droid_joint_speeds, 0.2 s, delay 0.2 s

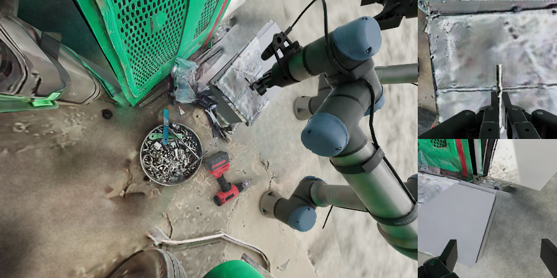R joints -73 -53 -111 -77 82 15, 368 -368 427, 49 1 -87, -1 -100 -1, 87. L joints -112 -108 -80 -83 90 -6, 519 -53 253, 0 0 -100, -30 -95 0, 6. Camera 790 282 729, -37 -18 -91, -82 -39 41

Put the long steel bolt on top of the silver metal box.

[0.00, 0.00, 0.00, 0.00, 0.00, 0.00, 0.01, 0.00, 0.00, -0.05, 0.06, 0.00, 0.00, 1.00]
